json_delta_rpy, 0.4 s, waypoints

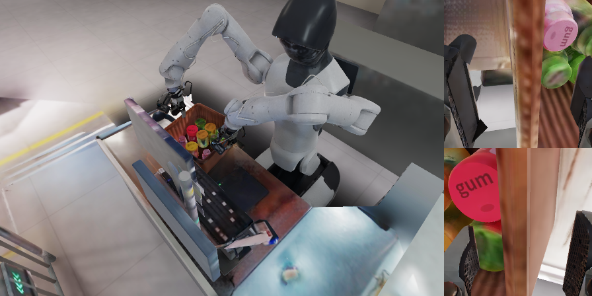R 319 -485 180, 11 22 -97, 15 -97 -21, 51. L 284 -185 179, 6 -30 -95, 15 -94 30, 50. Camera 838 386 1092, -44 -46 -77, -72 69 -1

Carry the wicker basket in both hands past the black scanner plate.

{"right": {"position": {"x": 1.5, "y": 8.0, "z": -29.9}, "rotation": {"roll": 0.1, "pitch": 0.2, "yaw": 0.0}, "grip": 0.42}, "left": {"position": {"x": -1.7, "y": -9.9, "z": -27.1}, "rotation": {"roll": -0.3, "pitch": 0.6, "yaw": 0.1}}}
